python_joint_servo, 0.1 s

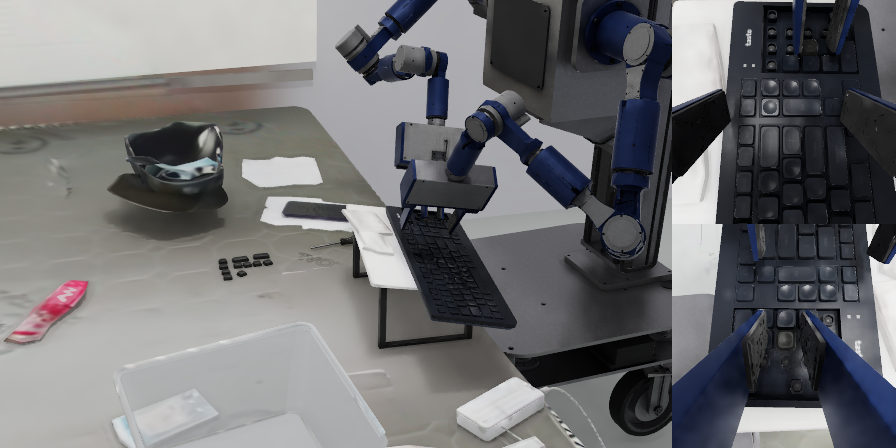R joints -40 94 15 -97 37 78 6, 299 83 157, 24 49 -84, 97 -19 16, 25. L joints -109 -66 135 -127 -51 87 40, 339 146 168, 0 -59 -81, -97 20 -15, 86. Camera 1057 1640 914, -31 -86 -41, -94 34 0
right.servo_j([-0.694, 1.636, 0.266, -1.696, 0.648, 1.368, 0.110])
right.gripper.move(0.025)
left.servo_j([-1.897, -1.159, 2.350, -2.211, -0.898, 1.523, 0.701])
left.gripper.move(0.086)

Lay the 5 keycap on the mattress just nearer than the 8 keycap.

right.servo_j([-0.695, 1.632, 0.265, -1.695, 0.648, 1.365, 0.107])
left.servo_j([-1.904, -1.158, 2.335, -2.174, -0.941, 1.513, 0.754])
